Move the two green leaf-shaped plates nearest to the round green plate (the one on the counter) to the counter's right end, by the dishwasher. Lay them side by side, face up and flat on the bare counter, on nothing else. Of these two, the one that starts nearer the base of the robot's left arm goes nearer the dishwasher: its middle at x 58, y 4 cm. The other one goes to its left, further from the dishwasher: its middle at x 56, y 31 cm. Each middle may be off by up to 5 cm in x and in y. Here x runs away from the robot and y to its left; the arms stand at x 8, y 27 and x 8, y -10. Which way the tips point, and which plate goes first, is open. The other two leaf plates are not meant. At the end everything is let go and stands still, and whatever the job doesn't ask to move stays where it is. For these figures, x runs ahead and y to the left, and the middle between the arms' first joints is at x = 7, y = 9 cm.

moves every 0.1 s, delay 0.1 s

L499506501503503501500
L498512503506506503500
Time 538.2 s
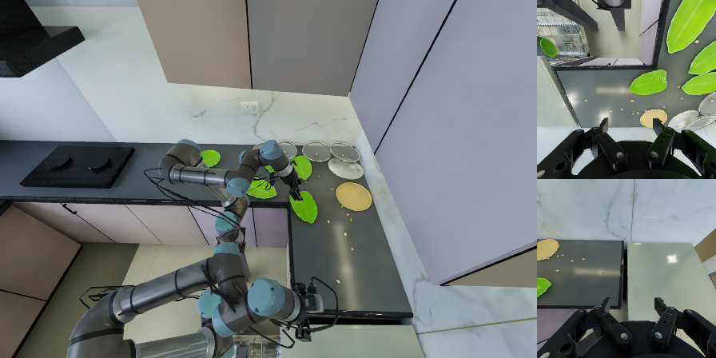C550 R535704276547588499499500400087 L539701398547588500503499600087

L498513503506507503500
L497516504508509504500
L496519505509510505500
L496521506510512505500
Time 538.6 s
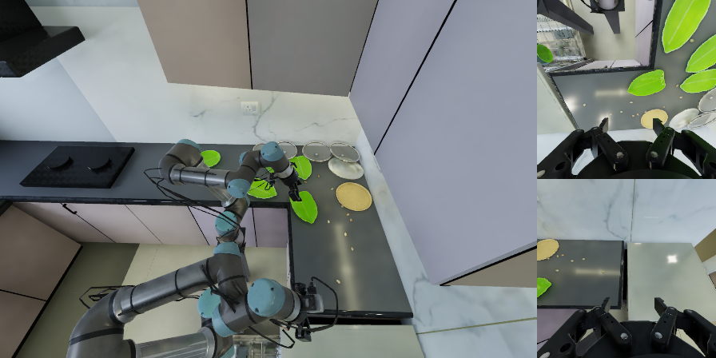C550 R535704276547588499499500400087 L539704399545589501509494599087

L496521505510511505500
L496522506510512506500
L495522506510512506500
L495523506511513506500
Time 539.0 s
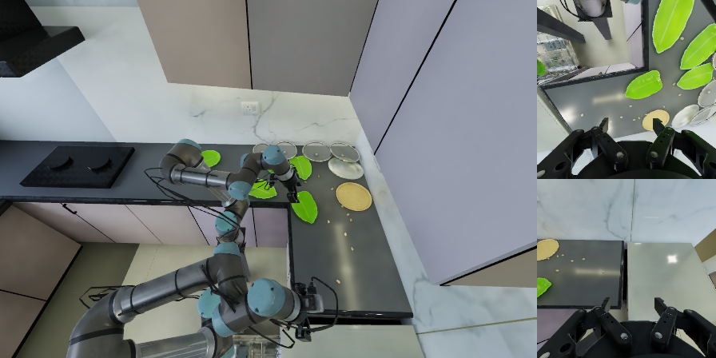C550 R535704276547588499499500400087 L538709400542591505518487597087

L495521506510512506500
L495521506510513506500
L494521506510513507500
L494522507510514507500
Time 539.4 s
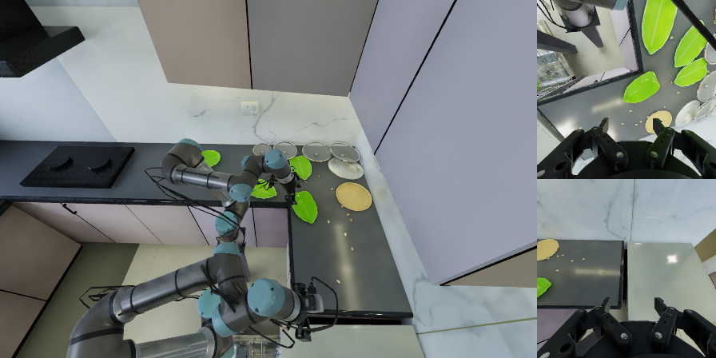C550 R535704276547588499499500400087 L537714402538592508529480594087

L494520506509512506500
L494520507509512506500
L494521507510513507500
L493521507510514507500
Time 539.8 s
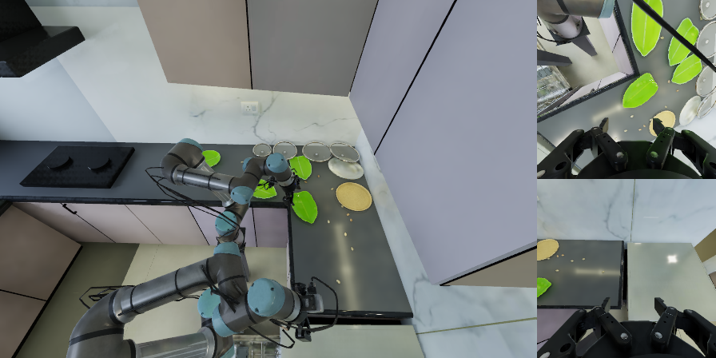C550 R535704276547588499499500400087 L535719403534593512540475588087

L494519506509512507500
L494519507509513507500
L493520507509513507500
L493521508510514508500
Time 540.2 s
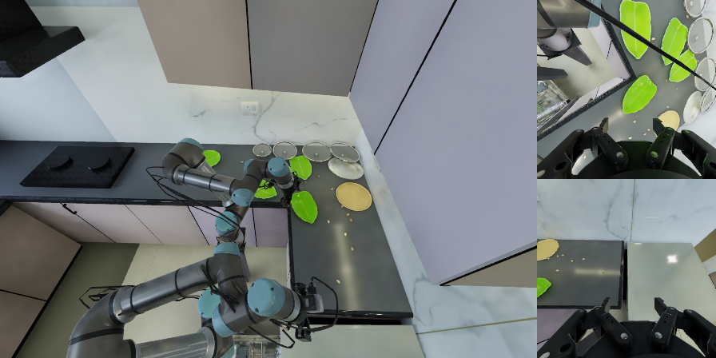C550 R535704276547588499499500400087 L534723405530594515550470581087

L494518506508512507500
L493518507508513507500
L493518507508514508500
L492520508509515508500
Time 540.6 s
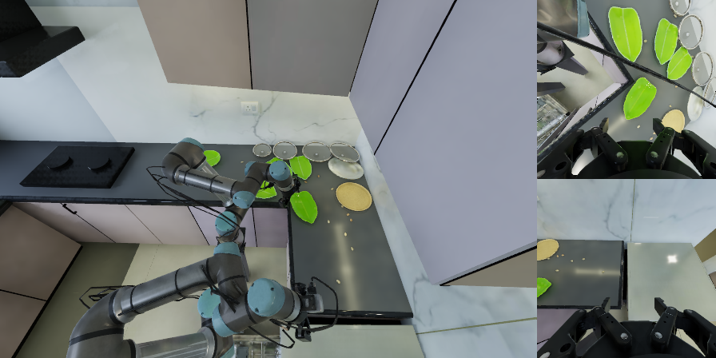C550 R535704276547588499499500400087 L532728407527594519561468573087

L493516507508512507500
L493517507508513508500
L492518508508513508500
L491519508509515509500
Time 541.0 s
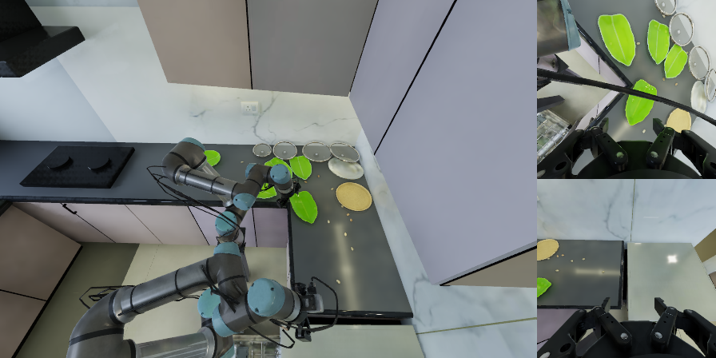C550 R535704276547588499499500400087 L530732408523595523570468564087

L493516507507512507500
L492516507507513508500
L492517508508513509500
L491518509508515510500
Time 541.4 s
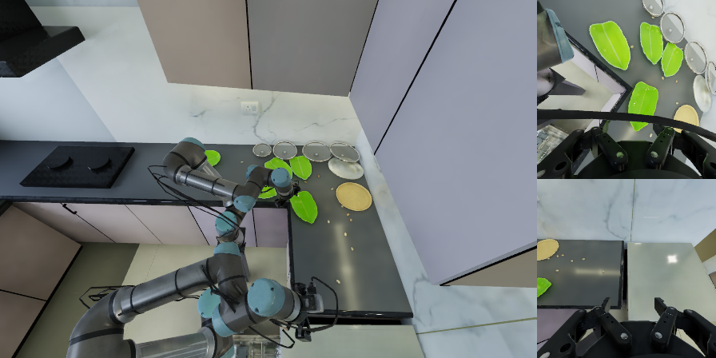C550 R535704276547588499499500400087 L528736410520594526579469553087

L490519510509516511500
L489520510509517511500
L489520510509517511500
L489520511509518511490
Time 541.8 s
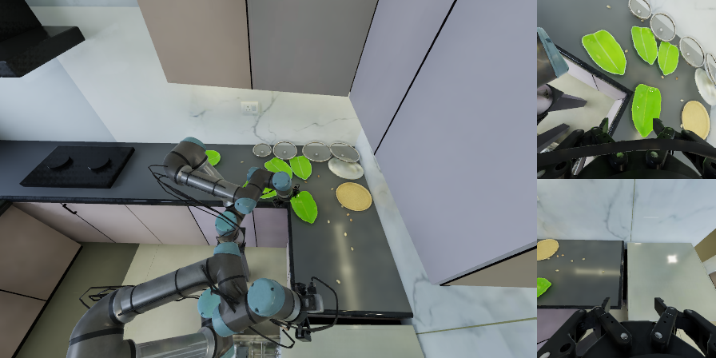C550 R535704276547588499499500400087 L526740412515594531587473541087

L489520511509518512490
L489519511509517512490
L489518511509517513490
L488518511509518513492
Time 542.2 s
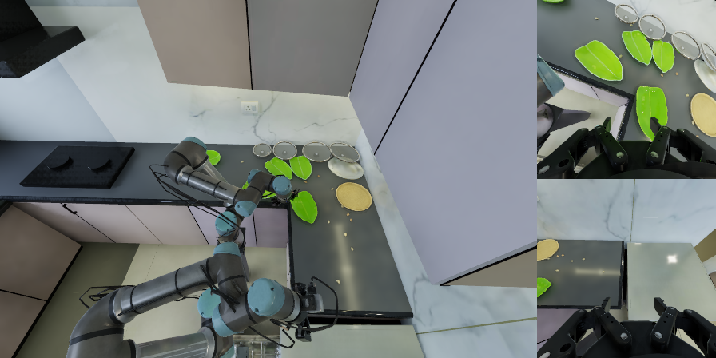C550 R535704276547588499499500400087 L524745415511593536594479526078

L489517511508517512494
L488517511508518513488
L488517512508518513488
L489516511507517513493
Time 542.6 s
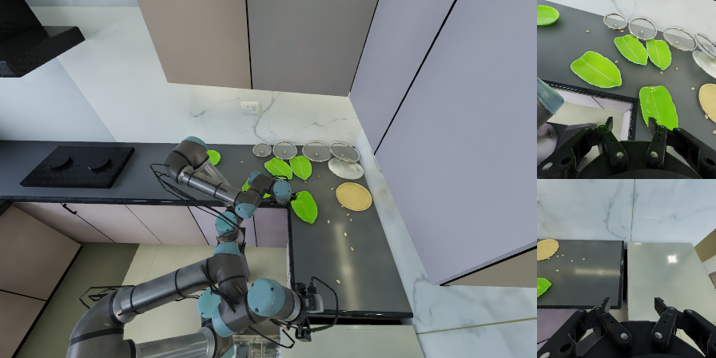C550 R535704276547588499499500400087 L521749418507591541599488510072

L488516512507517514488
L488516512507517514493
L489515511507516513494
L488515512507517514488
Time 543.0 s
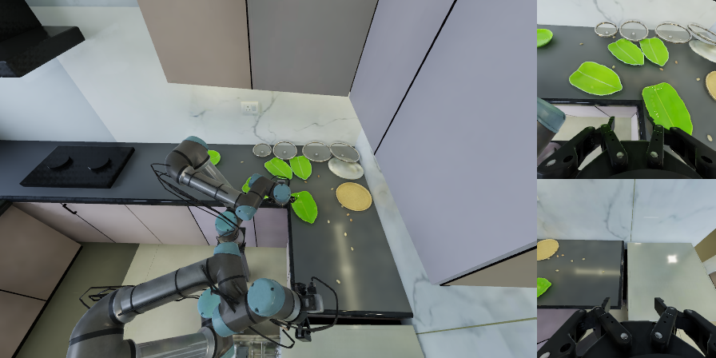C550 R535704276547588499499500400087 L518753420503589545600498496063

L488516512507518515493
L489514511506516514494
L488514512506517515488
L488514512507518515493
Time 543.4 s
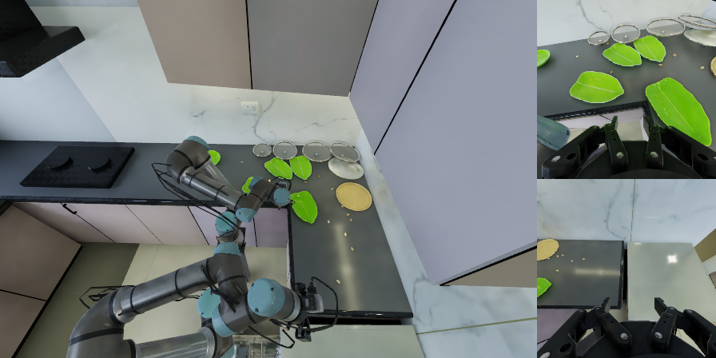C550 R535704276547588499499500400087 L515756423500587550598511482054

L489513511506516514494
L488513512506517515488
L488513513506517516493
L489511512506515514494
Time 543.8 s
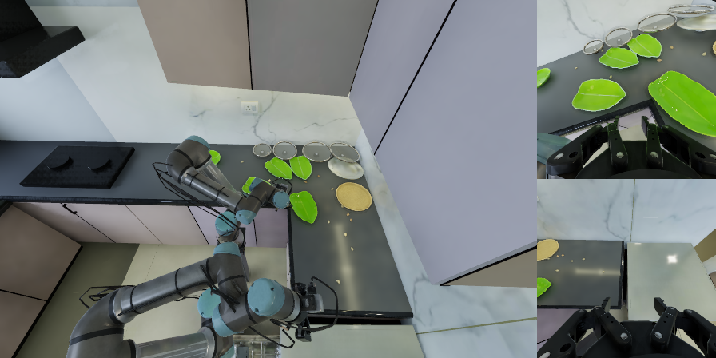C550 R535704276547588499499500400087 L512759426497584554592523470047

L488512512506516515488
L488512513506517516492
L489510511505515515494
L489511512505516516488
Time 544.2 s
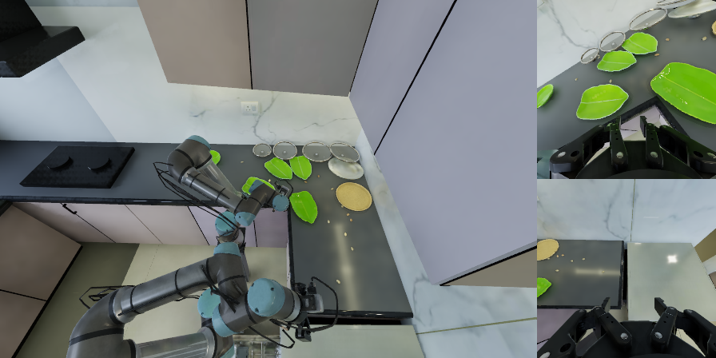C550 R535704276547588499499500400087 L510762429494580559584536459039

L488511513505517517493
L490509511505515515494
L489510512505516516488
L489509512505516517492
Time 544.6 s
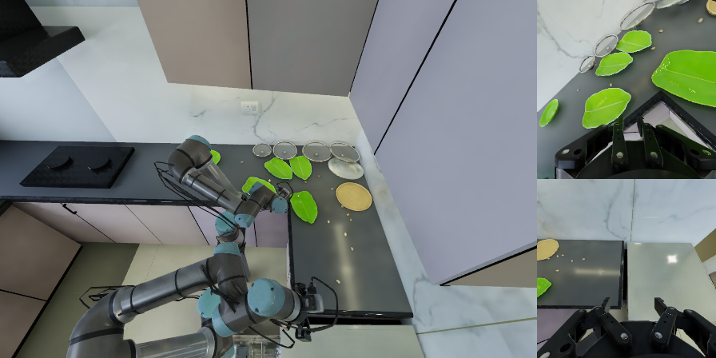C550 R535704276547588499499500400087 L507764432492577563572548451030

L490508511505514515493
L490508511504514516493
L490508511504513515500
L490508511504513515500
